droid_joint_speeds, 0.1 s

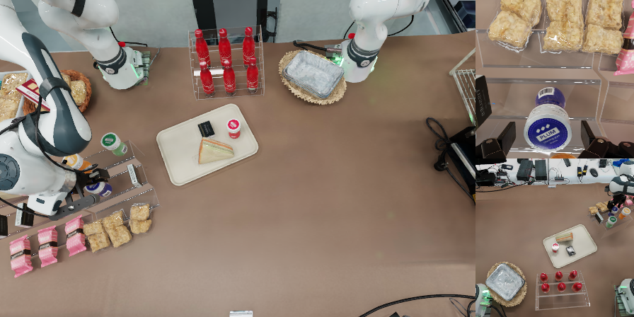R joints 2 20 4 -108 -5 115 -15, 563 41 168, -21 -8 -97, 40 -92 -1, 80. Camera 818 540 949, -38 -3 -92, 4 100 -4

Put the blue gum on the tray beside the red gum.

[0.00, 0.00, 0.00, -0.01, 0.00, 0.01, 0.00, 0.09]
